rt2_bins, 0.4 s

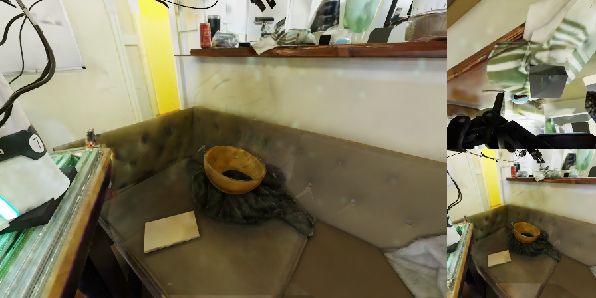R 764 368 753, 70 -7 -71, 14 99 4, 88. Camera 285 -410 609, 29 83 -48, 94 -34 -2

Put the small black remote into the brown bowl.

0 128 128 128 128 128 128 0
